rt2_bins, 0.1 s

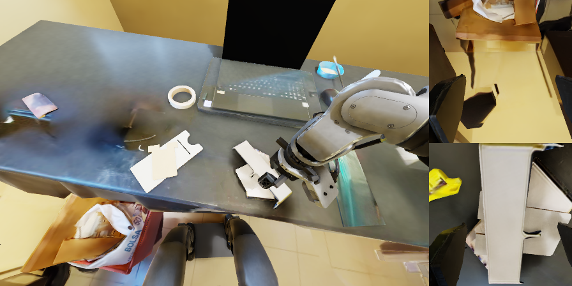R 229 -164 50, -5 0 -100, -56 83 3, 79. L 91 450 34, 6 30 -95, -98 20 1, 78. Camera 153 3 381, 45 -6 -89, -4 -100 5

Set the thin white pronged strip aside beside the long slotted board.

0 128 128 128 128 128 128 1 128 128 128 128 127 128 0
